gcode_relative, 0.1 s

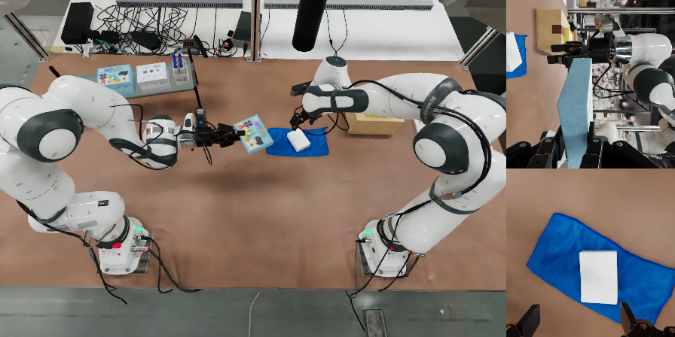R 447 -206 147, -9 14 -99, 45 -88 -16, 88. L 329 53 262, 7 -100 -1, 3 -1 100, 27. Camera -204 25 1159, 40 -2 -91, 1 -100 2

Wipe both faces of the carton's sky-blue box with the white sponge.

T1 G91 G1 X-0.2 Y-0.2 Z-3.4 A-0.9 B-0.6 C0.0 S88.8
T2 G91 G1 X0.0 Y0.0 Z0.0 A0.0 B0.0 C0.0 S0.1
